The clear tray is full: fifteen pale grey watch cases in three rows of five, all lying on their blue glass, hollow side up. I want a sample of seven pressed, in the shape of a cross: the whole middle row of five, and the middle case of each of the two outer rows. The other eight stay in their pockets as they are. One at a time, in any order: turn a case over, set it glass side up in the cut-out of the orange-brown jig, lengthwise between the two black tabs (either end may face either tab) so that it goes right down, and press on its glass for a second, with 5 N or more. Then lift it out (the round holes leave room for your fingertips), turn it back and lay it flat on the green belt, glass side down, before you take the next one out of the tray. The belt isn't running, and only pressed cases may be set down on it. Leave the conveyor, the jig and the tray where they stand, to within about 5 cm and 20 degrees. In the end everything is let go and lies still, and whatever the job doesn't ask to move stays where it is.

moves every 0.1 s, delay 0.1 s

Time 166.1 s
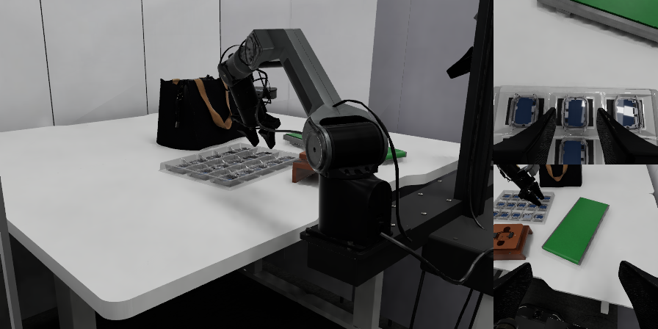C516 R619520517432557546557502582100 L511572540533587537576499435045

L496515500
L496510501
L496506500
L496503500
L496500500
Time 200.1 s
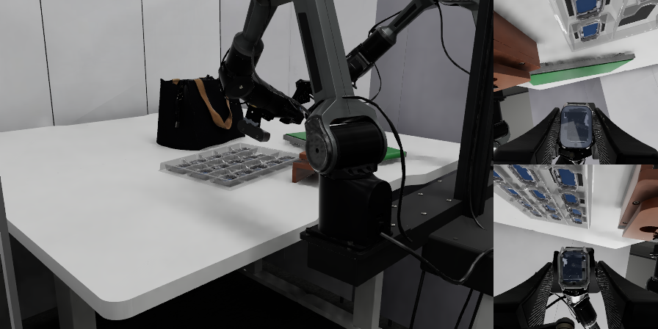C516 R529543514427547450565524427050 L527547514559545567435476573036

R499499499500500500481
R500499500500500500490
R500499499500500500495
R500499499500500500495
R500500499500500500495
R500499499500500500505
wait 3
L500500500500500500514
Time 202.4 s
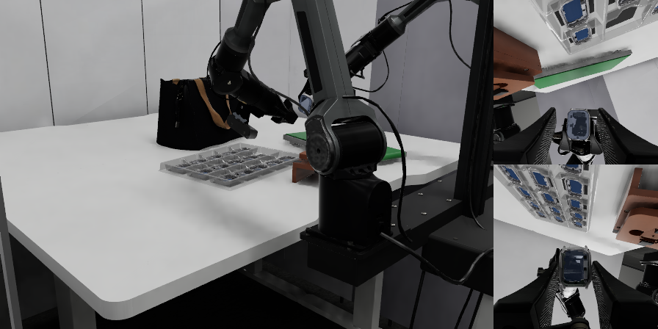C516 R539538521433559455572535440037 L521544511560547564450459576045

R557506519539479485500 L484505505522530538500
R554508520541479484500 L486510507521531538500
R553509521542479484500 L486511508521531537500
R551510520542479484500 L486511509521532537500
R550511520541478483500 L488511510521533537500
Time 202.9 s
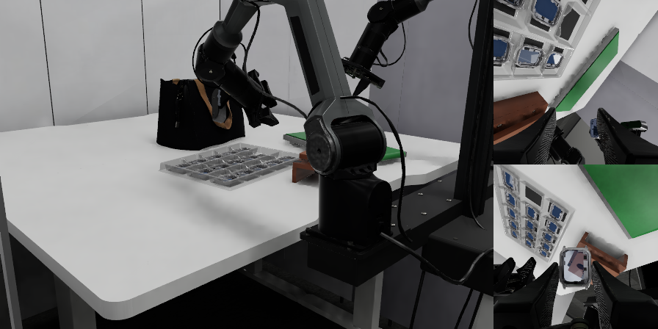C516 R560539528458589480591540486037 L514546515559558556511425566045

R548513522542478484500 L490511511521534537500
R547513523542477484500 L491512512520535536500
R544515523541475486500 L490513512520536536500
R542516523540474486500 L490513512519536535500
R531522519531478490500 L490514513518537535500
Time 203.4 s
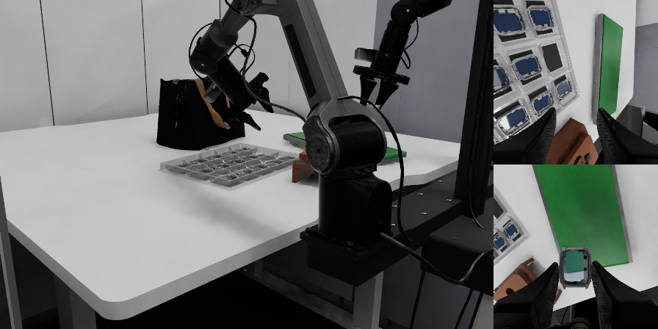C516 R580544534479595521593513533037 L509550520553570548569432523045

R522527515524483493500 L490514513517537535500
R510524509513490497500 L490515514517538535500
R503520504507494499500 L490517514516539534500
R499512502503496500500 L489519515515539534500
R499509500502497499500 L489521516515539534500
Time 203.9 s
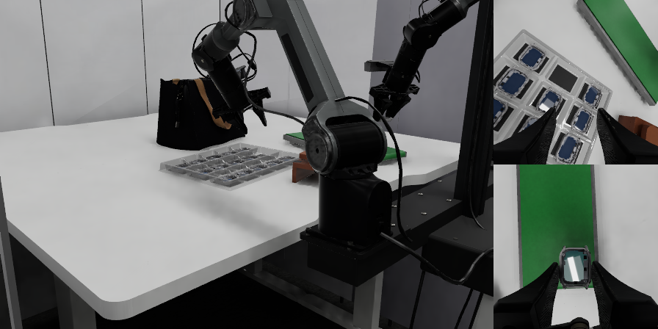C516 R586551538480591537589501546037 L504557526542581541589470467045

R500506500 L491526513512533528500
R500505500 L493531512509527523500
R501505500 L495528508506516514500
R501505500500498498500 L497523506504508508500
R501504500 L498513504503503504500
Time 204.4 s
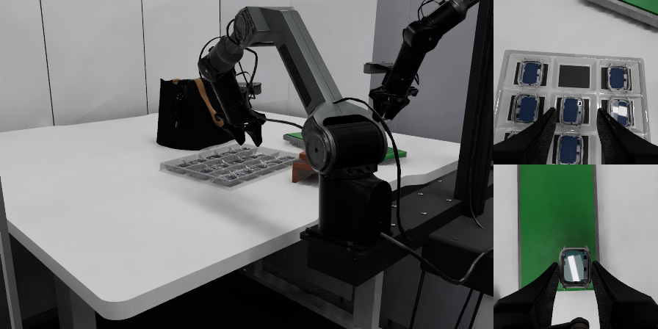C516 R585552538480590538588500547037 L502567529535586537576497436045

R501502500 L499507503
L500504502
L501502502
L501502502
L501502502
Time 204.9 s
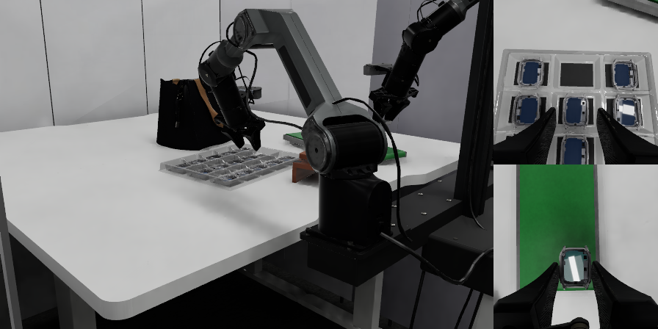C516 R586553538480591537588499548037 L501568529534586537576498435045

L501502501
L501502501
hold
hold
hold
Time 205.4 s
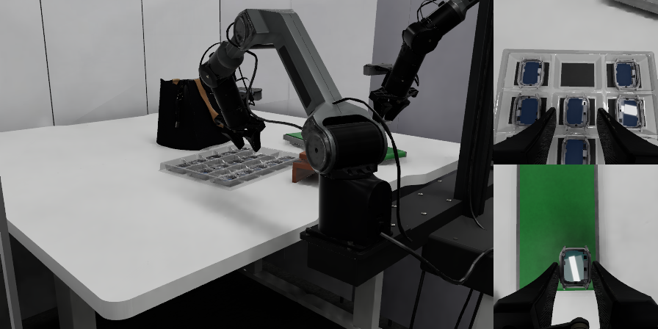C516 R586553538480591537588499548037 L502569529533586538576499435045

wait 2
R499511503501500500500
R499521505
R498530506
R498533506
R498530505
R498525503
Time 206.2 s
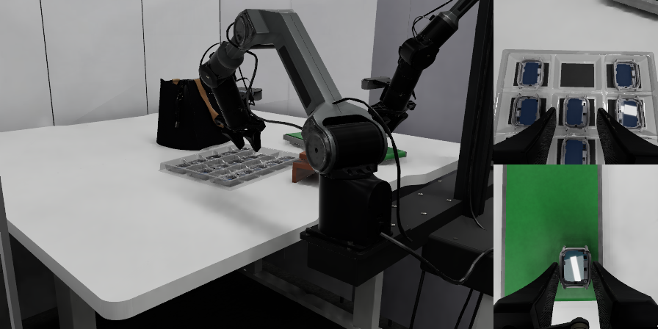C516 R586564539481591538587498549037 L502569529533586538576499435045

R498516502
R499511502
R500505502
R501503502
R501501502
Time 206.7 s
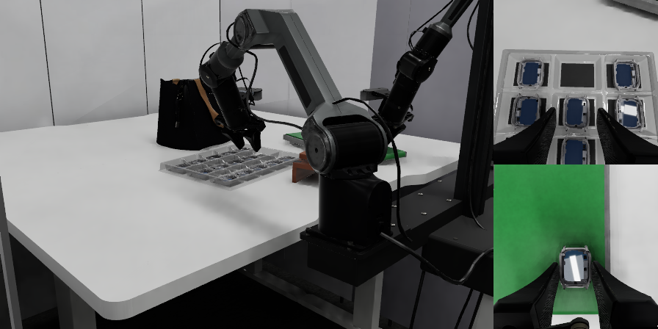C516 R585569539480590538587499549037 L502569529533586538576499435045

R501500502
hold
hold
hold
hold
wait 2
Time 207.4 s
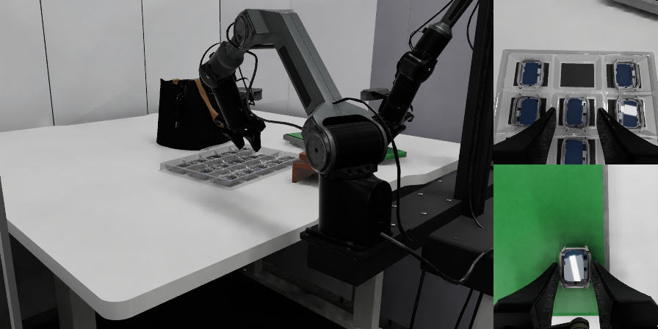C516 R585569539480590538587499549037 L502569529533586538576499435045

R500499500501500501514 L499505499
R500499500501500501508 L499510498
R500492500 L498515498
R499484499 L498518498500499500500
R499477499 L497516498
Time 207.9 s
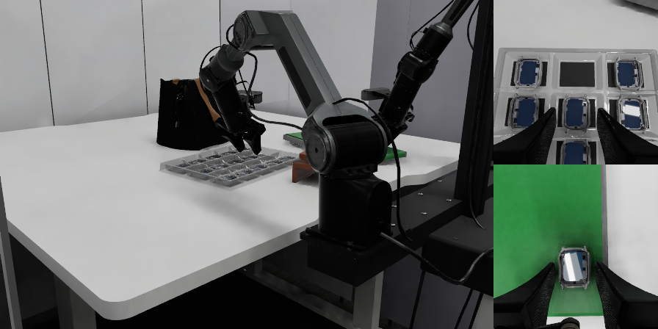C516 R585568539479590538587500549045 L502572529533586538576499435045

R499474500 L497514498
R499476501 L497509499
R499480501 L496506500
R499487501 L497504499
R498492500 L497502499
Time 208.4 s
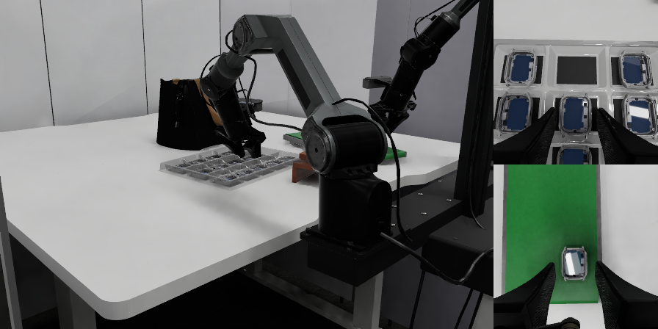C516 R586560540479590538588500548045 L502576529534586538576499435045

R498494500 L496500500
R497495501 L496499500
R497495500 L496499500
R497495500 L497499500
R498496500 L497499500
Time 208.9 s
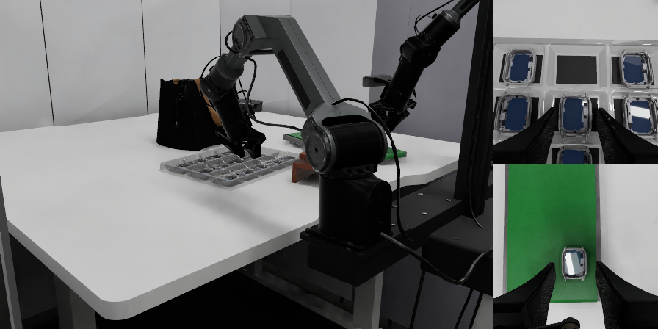C516 R585560540479590539588499548045 L502576529533586538576499435045

R499497500
hold
hold
hold
hold
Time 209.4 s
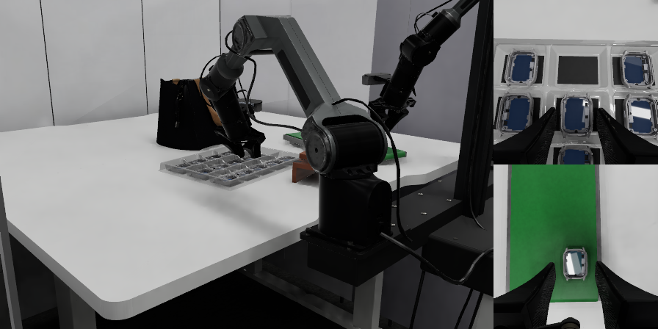C516 R585559540479590539588499548045 L502576529533586538576499435045

R493499499497502501505 L500500499500500500486
R487498498495505501505 L500501499500500500486
R469495496486512504500 L500496500500500500492
R456494494479519506500 L501492499500500500494
R444492491471523509500 L501480499499498499494
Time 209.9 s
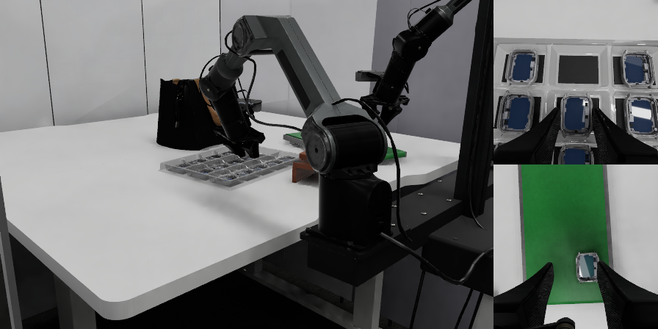C516 R576556539478592531592509539049 L501576529533586538576500435037

R441492490467524511500 L500470499499495497494
R441491490463522512500 L499463496496483487504
R440491490461520514500 L498462492494473478500
R440490490460517516500 L498467490491465471500
R439489490460515518500 L499471489490462467500
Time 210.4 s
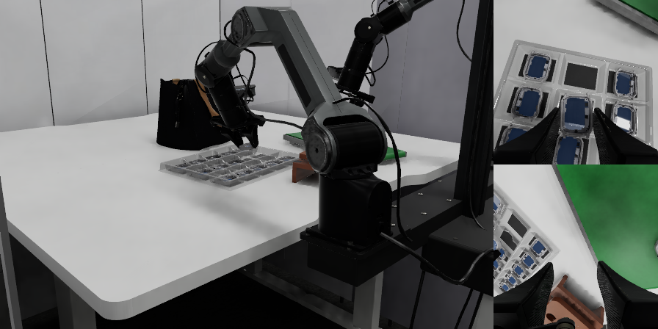C516 R548551535462592489592538493049 L500564528539581543590477462037

R438488491460513520500 L501476489489462465500
R437486492460512521500 L502478489488463464500
R436486491461510523500 L503479490488464463500
R434486491461510525500 L503480491487465463500
R436490490466509524500 L503480491487466462500
